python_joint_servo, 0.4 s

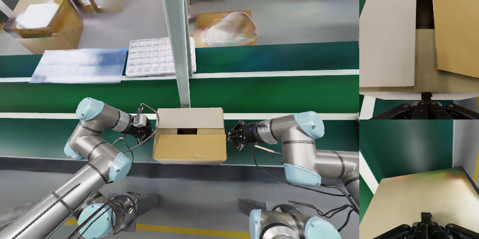R joints 87 -110 136 -121 -54 -81, 339 -114 190, 9 58 -81, -99 17 1, 1. L joints 59 -107 134 -132 -113 -125, 347 210 190, 0 -46 -89, -100 -1 0, 0. Camera 148 18 869, 37 11 -92, 4 -99 -10
right.servo_j([1.519, -1.915, 2.378, -2.118, -0.947, -1.422])
right.gripper.move(0.001)
left.servo_j([1.028, -1.863, 2.337, -2.311, -1.973, -2.179])
left.gripper.move(0.000)

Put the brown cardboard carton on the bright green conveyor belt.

right.servo_j([1.000, -2.001, 2.327, -1.601, -0.986, -2.078])
right.gripper.move(0.000)
left.servo_j([0.671, -1.678, 2.232, -2.525, -1.855, -2.559])
